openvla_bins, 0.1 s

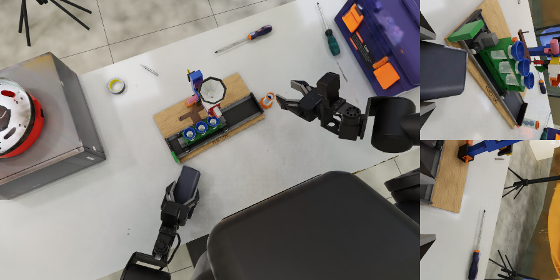R 236 -151 743, -57 -51 64, 74 -66 13, 59. L -83 161 814, 26 -71 66, 96 29 -6, 71. Camera 893, 0 -19 -98

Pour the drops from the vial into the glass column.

128 128 128 128 128 128 143 108 122 121 127 130 145 71
